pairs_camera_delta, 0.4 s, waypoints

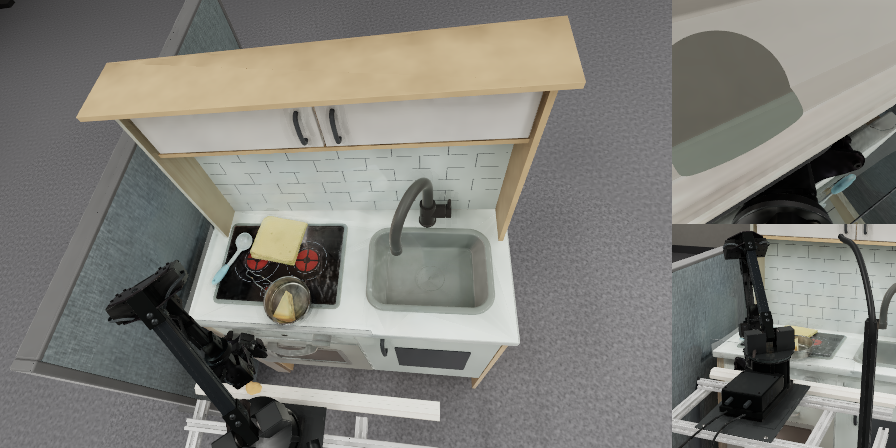R -201 254 865, -21 -9 97, -93 -28 -22, 55. Camera 828, -19 -49 -85

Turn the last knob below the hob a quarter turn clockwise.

position x=+12 y=+2 z=-39 rotation rx=+0.5 ry=+12.4 rz=-9.7 grip=+1
